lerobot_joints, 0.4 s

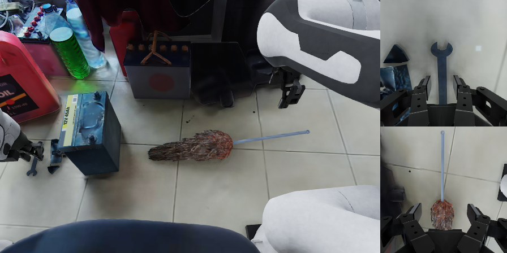R joints 1 -40 -1 -155 -1 114 44, 329 -397 304, -1 0 -100, -100 -3 2, 72. L joints -17 10 9 -165 -15 175 142, 335 376 23, 0 0 -100, 0 100 0, 35. Camera -74 -137 812, 53 -4 -85, -7 -100 0
{"right_j1.pos": 1.2, "right_j2.pos": -39.7, "right_j3.pos": -0.5, "right_j4.pos": -155.0, "right_j5.pos": -0.6, "right_j6.pos": 114.4, "right_j7.pos": 44.4, "right_grip.pos": 85, "left_j1.pos": -16.7, "left_j2.pos": 9.9, "left_j3.pos": 8.6, "left_j4.pos": -165.5, "left_j5.pos": -15.0, "left_j6.pos": 175.1, "left_j7.pos": 141.7, "left_grip.pos": 41}

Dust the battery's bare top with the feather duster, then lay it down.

{"right_j1.pos": 2.3, "right_j2.pos": -35.3, "right_j3.pos": 1.0, "right_j4.pos": -161.6, "right_j5.pos": 0.3, "right_j6.pos": 126.0, "right_j7.pos": 46.3, "right_grip.pos": 53, "left_j1.pos": -18.6, "left_j2.pos": 8.3, "left_j3.pos": 11.1, "left_j4.pos": -166.0, "left_j5.pos": -13.1, "left_j6.pos": 174.0, "left_j7.pos": 140.3, "left_grip.pos": 51}
